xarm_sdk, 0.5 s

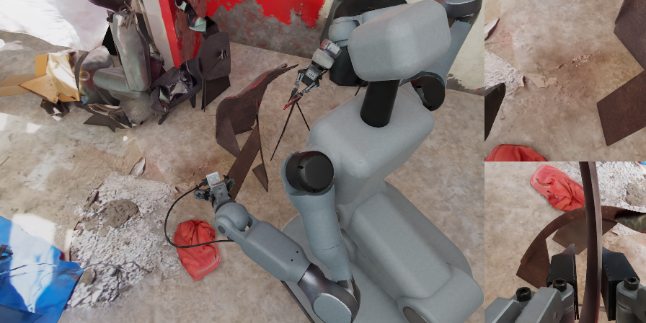R 330 -54 509, -10 78 -62, 85 39 35, 14. L 293 343 372, 78 -18 -60, -22 -97 1, 101. Camera -229 570 1460, 41 -29 -86, -58 -81 0
right.set_servo_cartesian([330.5, -53.6, 508.9, 150.8, -44.3, 135.6])
right.set_gripper_position(116)
left.set_servo_cartesian([293.3, 343.1, 372.2, 179.2, -53.0, -12.3])
left.set_gripper_position(850)

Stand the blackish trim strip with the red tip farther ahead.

right.set_servo_cartesian([337.0, -131.8, 509.1, 150.9, -44.4, 131.1])
right.set_gripper_position(0)
